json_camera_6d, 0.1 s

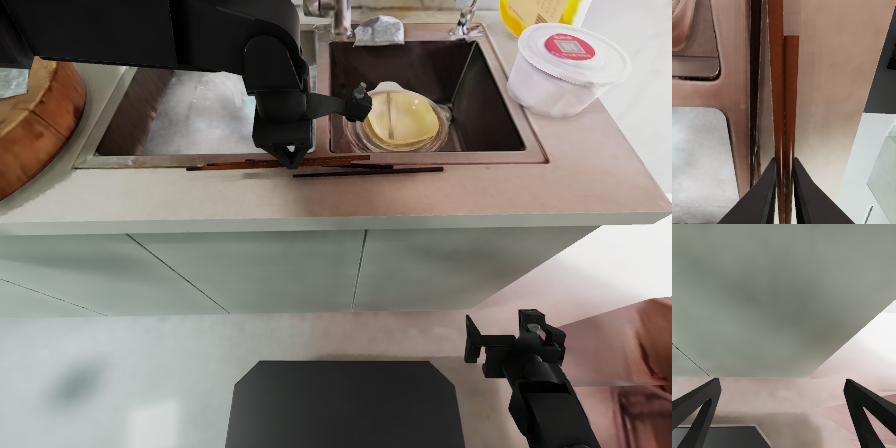R 293 176 539, 9 -45 89, 99 -6 -13, 99. L -64 -94 434, 0 49 87, 6 87 -49, 12. Base. Camera 377, 0 -50 -87
{"right": {"position": [0.293, 0.176, 0.539], "rotation": [-0.110, -0.889, -0.444, 0.990, -0.059, -0.127], "gripper": 0.099}, "left": {"position": [-0.064, -0.094, 0.434], "rotation": [0.998, -0.049, 0.029, 0.056, 0.868, -0.494], "gripper": 0.012}, "base": [0.000, 0.000, 0.000]}

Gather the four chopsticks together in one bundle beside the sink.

{"right": {"position": [0.293, 0.176, 0.539], "rotation": [-0.110, -0.889, -0.444, 0.990, -0.059, -0.127], "gripper": 0.099}, "left": {"position": [-0.035, -0.093, 0.431], "rotation": [0.998, -0.058, 0.030, 0.065, 0.873, -0.484], "gripper": 0.000}, "base": [0.000, 0.000, 0.000]}
